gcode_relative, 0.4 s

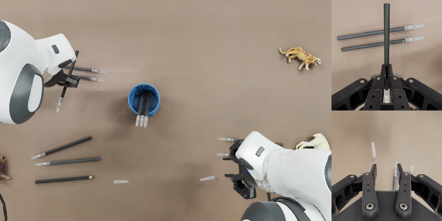R 383 -158 112, -2 30 -95, 100 6 0, 40. L 616 287 72, -1 -3 -100, -28 -96 3, 7. Camera 437 13 883, 12 -1 -99, -1 -100 1

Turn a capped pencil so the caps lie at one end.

T1 G91 G1 X0.0 Y0.0 Z0.0 A0.0 B0.0 C0.0 S40.0
T2 G91 G1 X1.1 Y-4.9 Z-0.1 A0.4 B1.0 C38.5 S0.0
